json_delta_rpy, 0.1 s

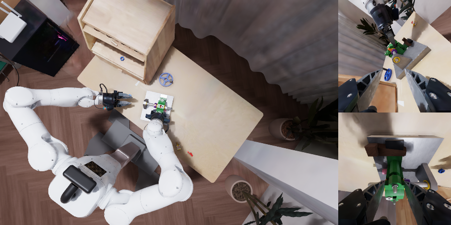R 450 -57 114, 46 19 -87, -38 92 0, 44. L 394 138 124, 52 -79 -32, -59 -7 -80, 53. Camera 429 -148 1280, 4 3 -100, 58 -81 0

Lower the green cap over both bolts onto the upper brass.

{"right": {"position": {"x": 0.0, "y": 0.0, "z": -3.2}, "grip": 0.00}, "left": {"grip": 0.62}}
